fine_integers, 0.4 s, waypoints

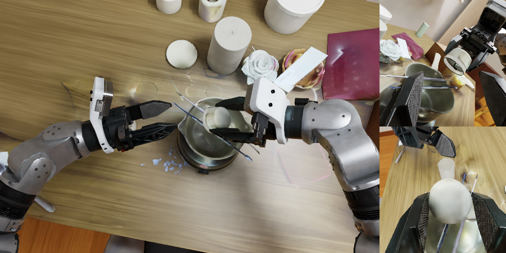R 304 -15 194, 0 88 -47, 99 -6 -12, 40. L 293 68 195, 45 -89 6, -71 -31 64, 55. Camera 155 35 705, 24 -1 -97, 19 -98 6
30425,-1506,19351,-16387,-14383,-8635,4037,29336,6782,19480,15707,-3324,10650,5504

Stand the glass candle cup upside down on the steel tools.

30330,-2996,18748,-17870,-15794,-7780,0,29460,6894,19540,16932,-4749,11172,5612
